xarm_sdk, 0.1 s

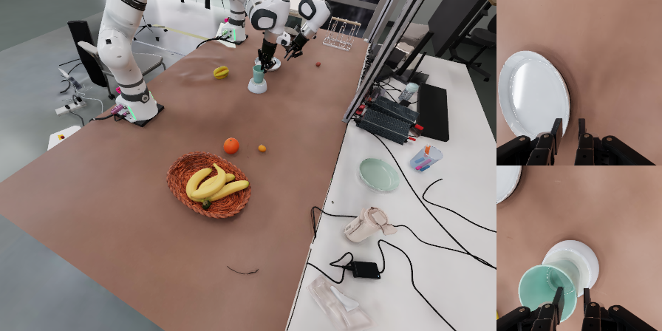R 452 -9 140, -13 9 -99, 87 -46 -16, 26. L 487 331 74, -45 -14 -88, 84 26 -47, 22. Camera 837 -1081 768, -21 54 -81, 90 44 6
right.set_servo_cartesian([451.5, -9.0, 140.4, -170.8, -1.0, 62.2])
right.set_gripper_position(245)
left.set_servo_cartesian([486.7, 330.7, 74.4, -151.8, 0.0, 107.4])
left.set_gripper_position(207)

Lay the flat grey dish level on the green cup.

right.set_servo_cartesian([454.8, -12.7, 178.7, -171.1, -0.7, 62.3])
right.set_gripper_position(535)
left.set_servo_cartesian([486.6, 330.6, 74.3, -151.8, 0.0, 107.4])
